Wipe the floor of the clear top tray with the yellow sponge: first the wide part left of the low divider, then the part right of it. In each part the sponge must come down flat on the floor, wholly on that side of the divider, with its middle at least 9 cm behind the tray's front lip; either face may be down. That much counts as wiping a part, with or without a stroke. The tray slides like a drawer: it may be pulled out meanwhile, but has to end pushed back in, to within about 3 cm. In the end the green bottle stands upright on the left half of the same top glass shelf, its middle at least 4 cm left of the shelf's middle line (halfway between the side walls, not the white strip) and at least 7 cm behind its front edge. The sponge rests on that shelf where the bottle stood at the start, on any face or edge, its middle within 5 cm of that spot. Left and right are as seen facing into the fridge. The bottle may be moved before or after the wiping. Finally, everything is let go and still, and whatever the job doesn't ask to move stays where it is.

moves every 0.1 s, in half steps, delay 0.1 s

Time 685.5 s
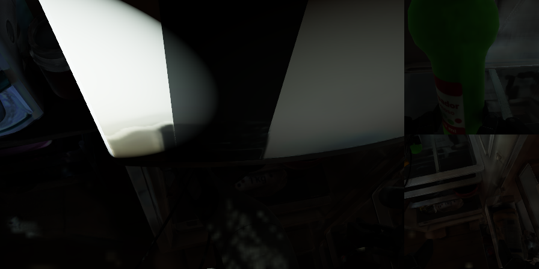C567 R577714299503588548600500493089e549701159 L515759409490546588599501511054e508688253

L504506499502502502460
L502508498502500500460
L500508498
L500508498
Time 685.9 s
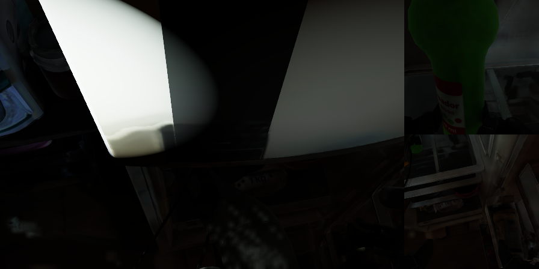C567 R577714299503588548600500493089e549701159 L515759409491545589600502509054e508689253

L500508498
L500506498
L500506498
L499506496
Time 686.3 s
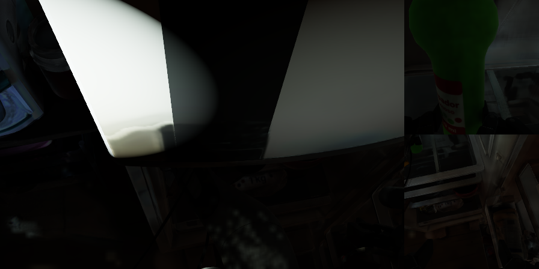C567 R577714299503588548600500493089e549701159 L515759410492545589600501509054e509689253

L499506496
L499506496
L501506496
L501506496
L501506496
L501506496
L501506496
L501506496
L501506496
L501506496
L501506496
L501498496
L501490496
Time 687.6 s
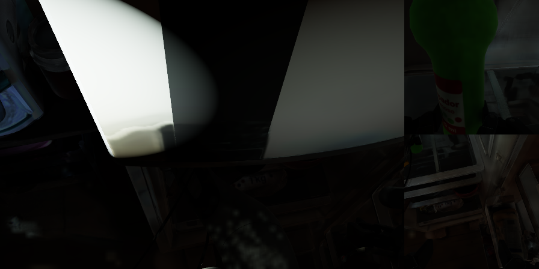C567 R577714299503588548600500493089e549701159 L515759410492544589600501509054e509690253

L493490495
L487490492496498501490
L478490491496496501490
L472490488496494501490
L472490488496494501490
L472490488496494501490
L476490488496496501490
L478490487496496501490
L482496489
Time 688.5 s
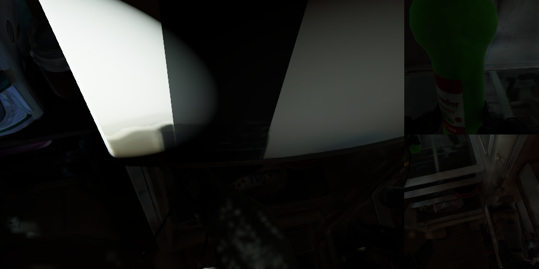C567 R577714299503588548600500493089e549701159 L513759409490544589599501510054e509689253

L490500489
L499504494
L501510496
L504508497498500500535
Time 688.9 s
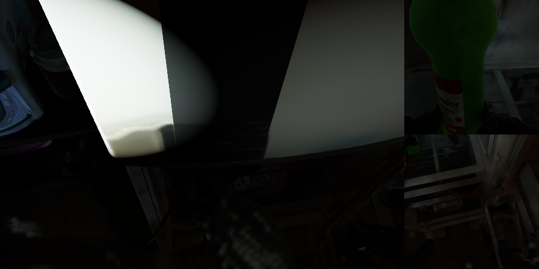C567 R577714299503588548600500493089e549701159 L511759409489545589599501512054e509689252

L504508497498500500535
L504508497498500500535
L506506499498500498528
L508502501498500498519
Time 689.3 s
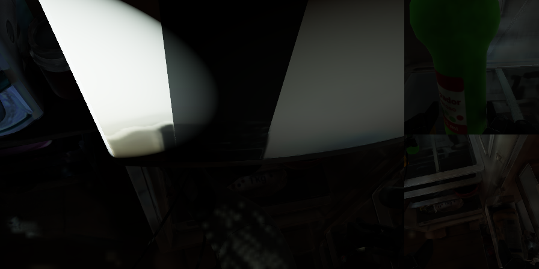C567 R577714299503588548600500493089e549701159 L510760408489545588599501512074e509689252

L508500501500500498510
L509498503
L509498503
L509498503
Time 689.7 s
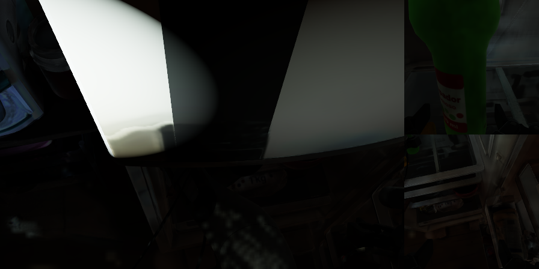C567 R577714299503588548600500493089e549701159 L511760408489546588599502512089e509689252

L509498503
L507498503
L503498504
L500500502
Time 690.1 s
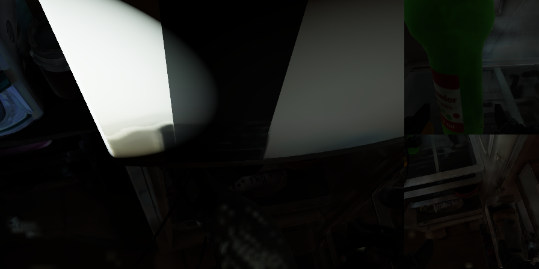C567 R577714299503588548600500493089e549701159 L512760408489546588599501512089e509689252

hold
L498500472496498501500
L497498442494496499500
L497496415490494500500
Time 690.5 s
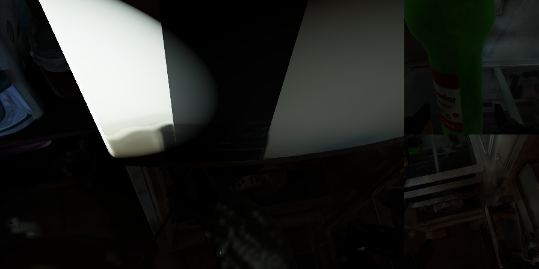C567 R577714299503588548600500493089e549701159 L512760407489546588599500513089e509689251

L493492416492494501500
L487488419492494501500
L483488430494494501500
L476490441494492501500
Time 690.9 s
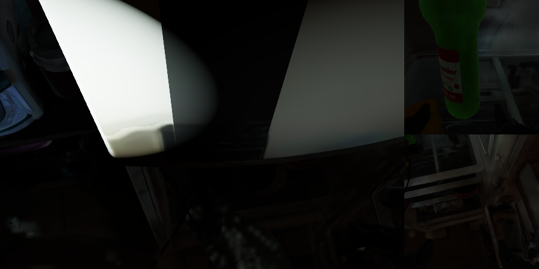C567 R577714299503588548600500493089e549701159 L514760397487550585599501515089e508687241

L478490449496494499500
L479490457498494500500
L480490465
L481488469498496500500
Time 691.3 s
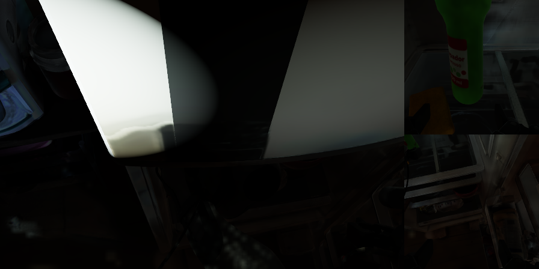C567 R577714299503588548600500493089e549701159 L513760390485553584599501517089e507686235

L483488472
L484488474498496500500
L485488472
L486488478
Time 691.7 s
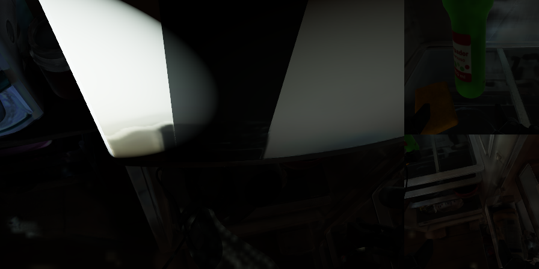C567 R577714299503588548600500493089e549701159 L513760387484554583598501518089e506686231

L485488482
L484490488
L485490492
L485488494
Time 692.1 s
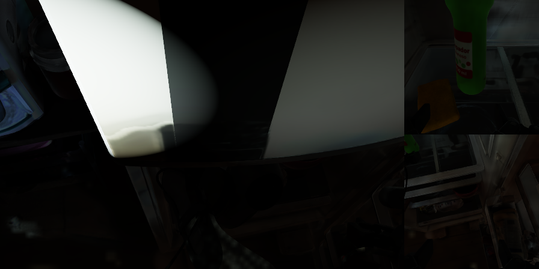C567 R577714299503588548600500493089e549701159 L513760385484554583598501518089e506686229

L487488494
L489490494
L493494495
L497498496
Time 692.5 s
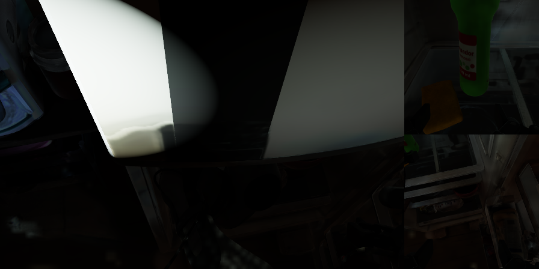C567 R577714299503588548600500493089e549701159 L511759385483554583598501519089e505685229

hold
hold
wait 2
L502504500500498500500e500502502
L501512496498494498500e500502500
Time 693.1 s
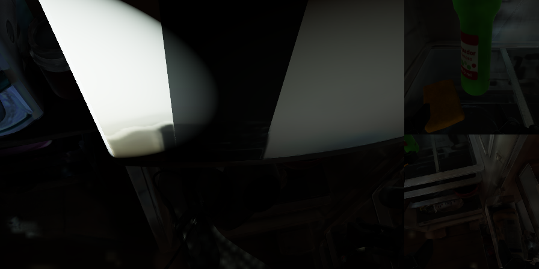C567 R577714299503588548600500493089e549701159 L511759384483554583598501519089e505685228

L498522490496488499500e500502498
L492530485494482499500e499502496
L485532482494478499500e499502494
L477530481496474501500e499502494
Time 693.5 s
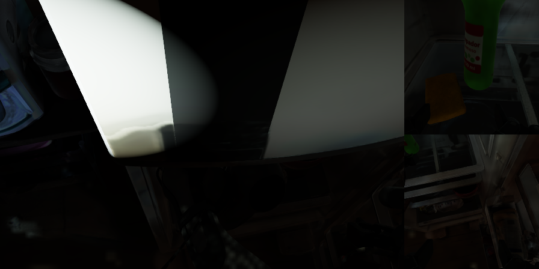C567 R577714299503588548600500493089e549701159 L510763382479556580597500525089e505685228

L471524482500470502500e499504494
L467516485505472503500e501504494
L470506491509476503500e501504496
L479500495509482503500e502506498
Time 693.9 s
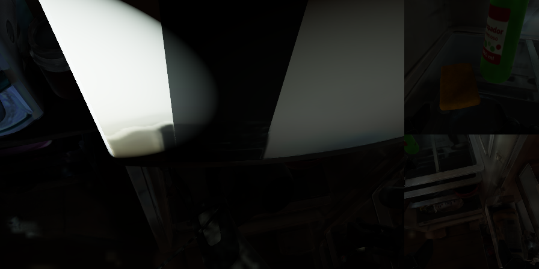C567 R577714299503588548600500493089e549701159 L505767379468557576592501539089e505684227

L488496500507488503500e502506498
L496496503505494503500
L501496504
L505496505
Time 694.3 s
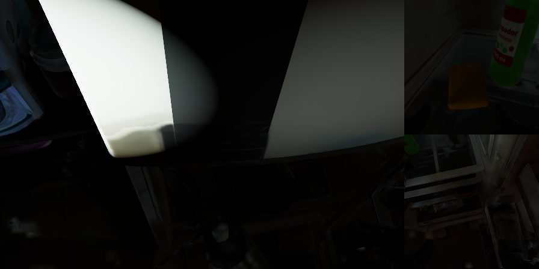C567 R577714299503588548600500493089e549701159 L503767378463555575590500544089e504684226

L505496505
L505496505
L503496506
L501496506
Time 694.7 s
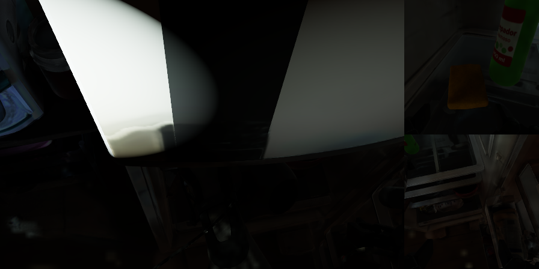C567 R577714299503588548600500493089e549701159 L503767378463555575589500545089e504684226

L499498506
L499498504
L499500504
hold
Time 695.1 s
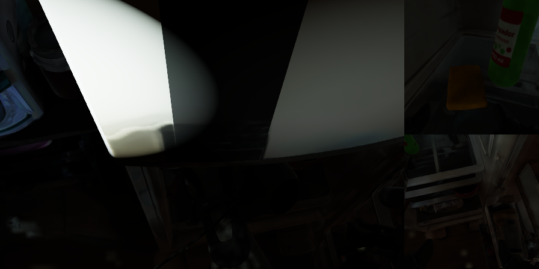C567 R577714299503588548600500493089e549701159 L503767378462554575589500545089e505685226

hold
hold
hold
hold
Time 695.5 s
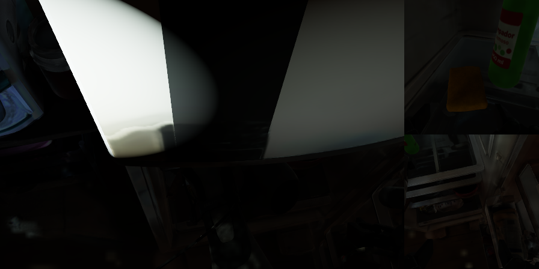C567 R577714299503588548600500493089e549701159 L503766379462553575589501545089e505685226

hold
L497508507498494498500
L494514513498488498500
L492522524498488498494
L491528530500490498494
L491528530500494498500
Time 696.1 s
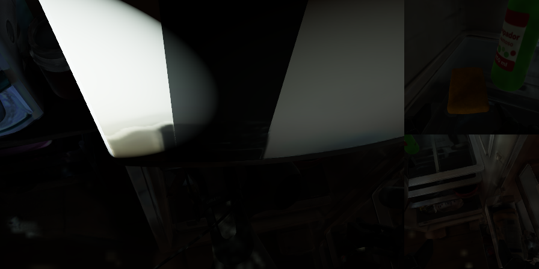C567 R577714299503588548600500493089e549701159 L502767380459554573587501549085e506686228

L490528526
L493524521
L497522519
L499520516
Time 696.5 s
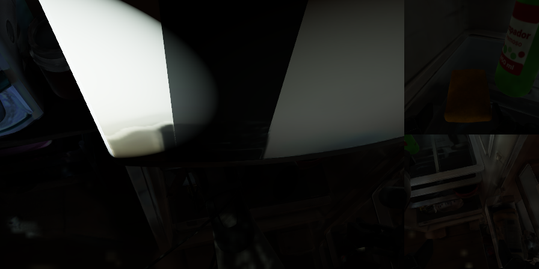C567 R577714299503588548600500493089e549701159 L499770384456554572586501551083e507688232

L501520518
L499520518
L502516516499502496460
L506512513501504496460
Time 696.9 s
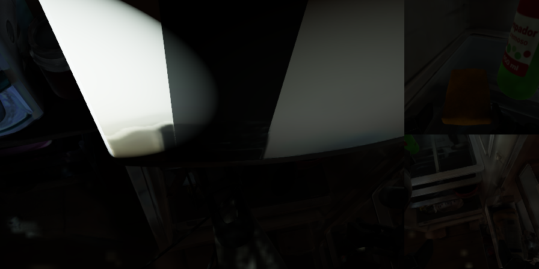C567 R577714299503588548600500493089e549701159 L498771385455554571585502552081e508689234

L509510509501504496460
L511510506501504496460
L509510505501504496460
L509510505501504496460
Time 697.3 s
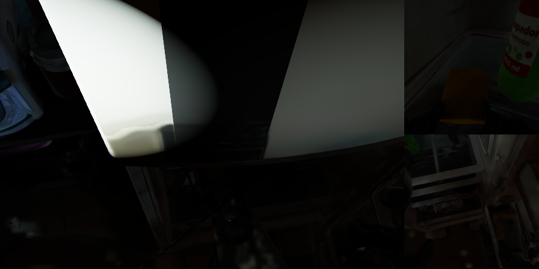C567 R577714299503588548600500493089e549701159 L498772386455554571585502552061e508689235

L509508505499504496460
L507508503
L504506501
L502504500
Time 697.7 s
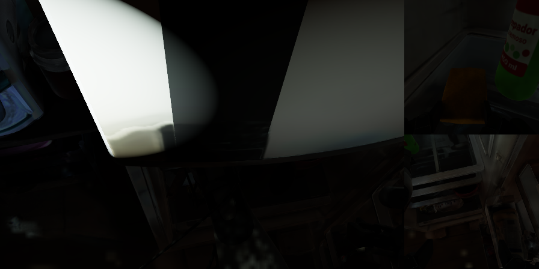C567 R577714299503588548600500493089e549701159 L499773387457554572586501551061e509690236

hold
hold
hold
hold
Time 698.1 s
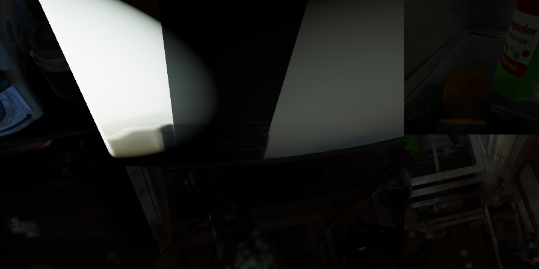C567 R577714299503588548600500493089e549701159 L499773387457554572586500551061e509690236

hold
L507486483500504500490
L515470467500506500490
L521456442499514504490
